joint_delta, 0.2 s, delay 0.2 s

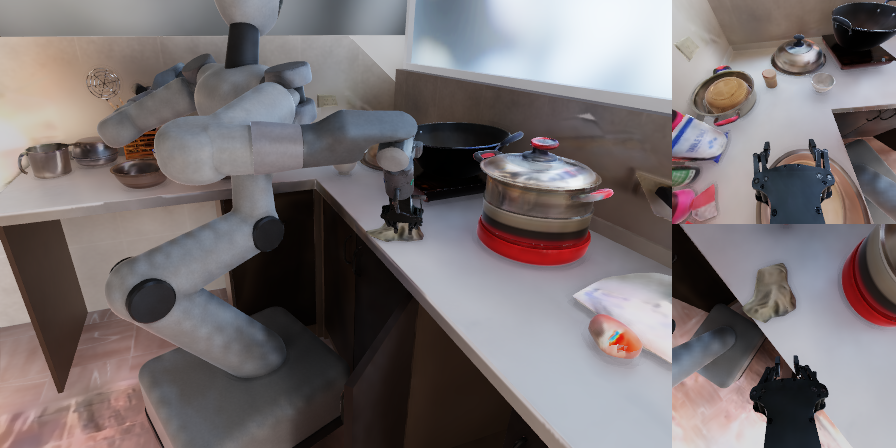R joints -80 25 76 -126 23 23 71, 142 -440 96, 44 27 -85, 57 -82 3, 25. L joints 60 34 -79 -125 -39 41 -61, 254 445 191, 76 -26 -60, -34 -94 -2, 70. Camera -516 -1011 501, 57 71 -42, 78 -63 0

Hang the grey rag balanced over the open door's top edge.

R507549485486492505494501
